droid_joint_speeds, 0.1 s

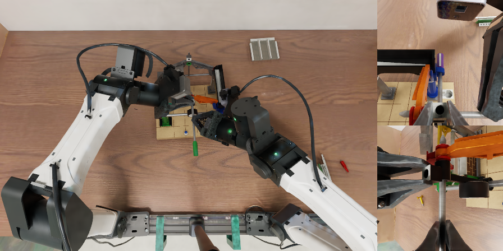R joints 38 69 48 -12 -18 56, 278 7 215, 48 70 -52, 4 -61 -79, 5. L joints -16 93 75 -42 56 55, 326 27 231, 7 -87 -49, -100 -9 0, 12. Camera 62 32 784, 33 -1 -94, 0 -100 0

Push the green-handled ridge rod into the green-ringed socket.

[0.00, 0.00, 0.00, 0.00, 0.01, 0.01, 1.00, 0.02, 0.01, -0.01, -0.02, 0.07, 0.10, 1.00]
